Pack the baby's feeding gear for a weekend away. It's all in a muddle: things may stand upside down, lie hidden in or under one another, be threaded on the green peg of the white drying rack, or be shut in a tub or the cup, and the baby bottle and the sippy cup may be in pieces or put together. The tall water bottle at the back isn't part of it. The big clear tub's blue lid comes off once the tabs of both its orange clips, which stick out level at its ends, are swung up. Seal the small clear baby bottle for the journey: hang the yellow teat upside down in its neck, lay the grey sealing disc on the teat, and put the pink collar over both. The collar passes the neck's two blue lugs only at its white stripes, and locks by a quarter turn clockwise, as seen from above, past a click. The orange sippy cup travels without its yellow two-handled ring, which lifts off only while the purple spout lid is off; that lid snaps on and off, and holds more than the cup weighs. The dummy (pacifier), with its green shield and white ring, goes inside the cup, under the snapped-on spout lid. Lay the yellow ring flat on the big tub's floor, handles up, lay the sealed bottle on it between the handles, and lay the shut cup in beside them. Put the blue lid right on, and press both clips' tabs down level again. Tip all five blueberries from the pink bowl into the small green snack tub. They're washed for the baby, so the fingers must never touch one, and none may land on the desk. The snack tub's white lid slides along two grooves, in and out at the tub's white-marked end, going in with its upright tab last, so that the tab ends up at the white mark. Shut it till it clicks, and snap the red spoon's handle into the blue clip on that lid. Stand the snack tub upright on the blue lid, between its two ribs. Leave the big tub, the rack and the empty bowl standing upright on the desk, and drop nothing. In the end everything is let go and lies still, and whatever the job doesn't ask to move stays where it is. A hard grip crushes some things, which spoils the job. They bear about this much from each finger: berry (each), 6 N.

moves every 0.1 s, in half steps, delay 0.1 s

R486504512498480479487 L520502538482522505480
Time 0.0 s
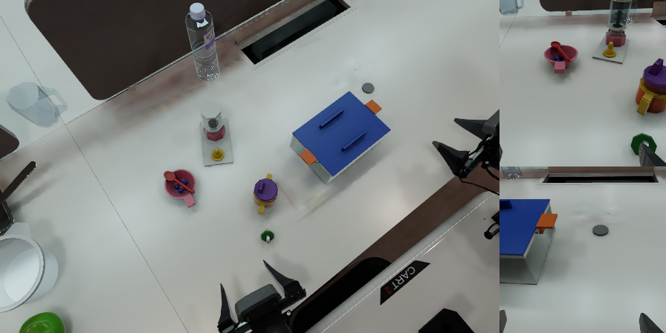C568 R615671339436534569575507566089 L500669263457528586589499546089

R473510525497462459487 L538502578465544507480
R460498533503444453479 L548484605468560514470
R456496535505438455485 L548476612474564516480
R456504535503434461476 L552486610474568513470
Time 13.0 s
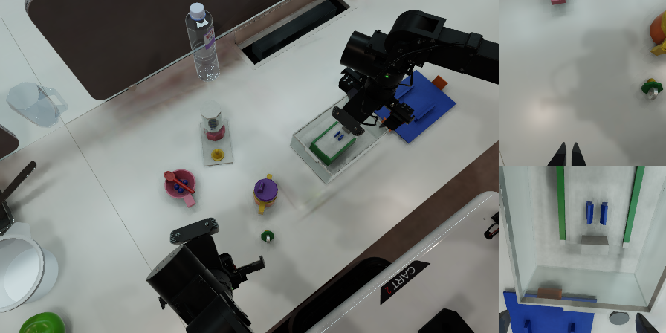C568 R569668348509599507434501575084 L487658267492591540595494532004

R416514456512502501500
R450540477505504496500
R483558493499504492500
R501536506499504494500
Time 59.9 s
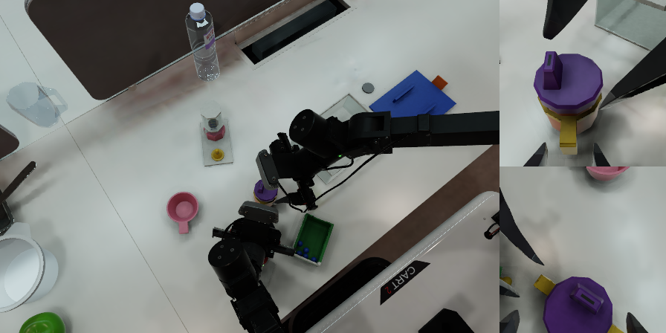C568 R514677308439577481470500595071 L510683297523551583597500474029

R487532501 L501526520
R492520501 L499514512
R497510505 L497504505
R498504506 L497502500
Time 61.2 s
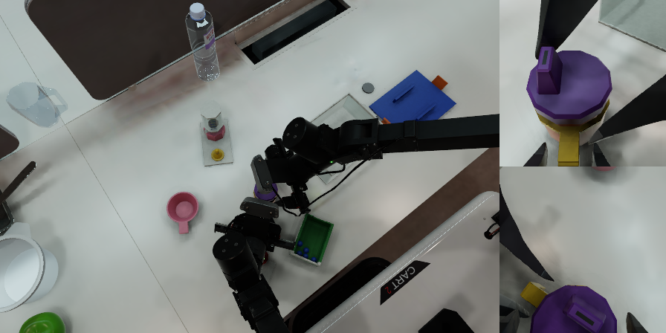C568 R512682308439577482471500596071 L510687300522550584597500475029

R502500501500502500468 L500500500500500500471
R500500500500500500481 L500500500500500500484
R500500500500500500488 L500500500500500500489
R500500500500500500488 L500500500501500498489
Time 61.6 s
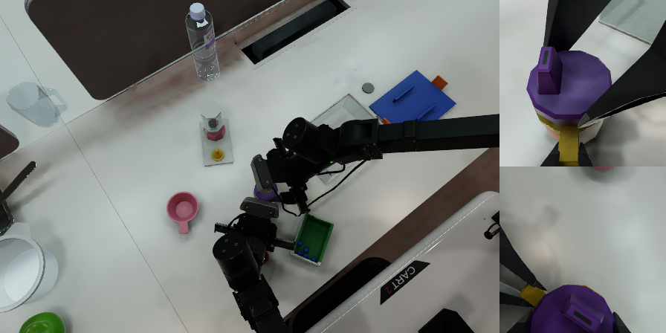C568 R512682308439577482472500596052 L510687300522550584597500475011

R500500500500500500488 L500500500501500498489
hold
hold
hold
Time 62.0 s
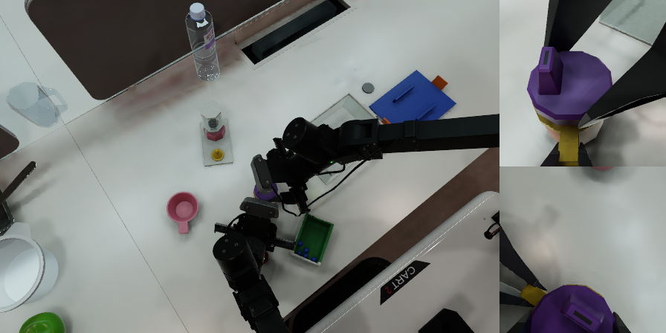C568 R512682308439577482472500596052 L510687300521550584597500475011

hold
R500492500 L501504498
R500482500 L500506500
R501474498 L500506500
R500468497 L500506497
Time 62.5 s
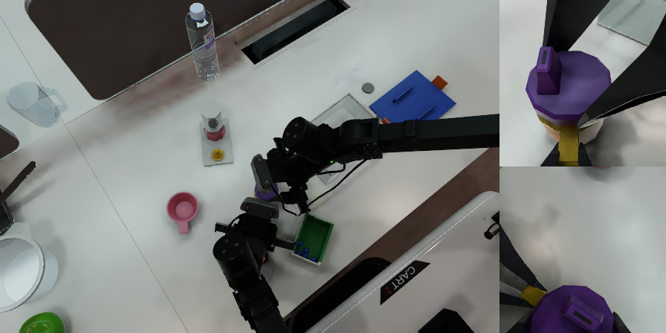C568 R512682308440578483472500596052 L511687300523549584597500474011

R497454498 L497506498
R494440498500498507490 L495506497
R495452497500498507490 L494502498
R501480496 L497500498
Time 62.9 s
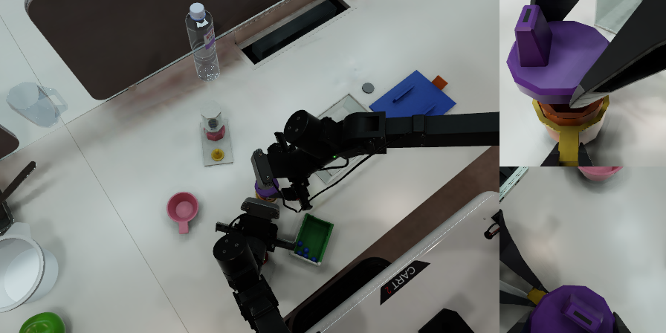C568 R512675309439577483472499596052 L511687300524548584596500473011

R502496494 L497500498
R501496496
R501494496
R499494494
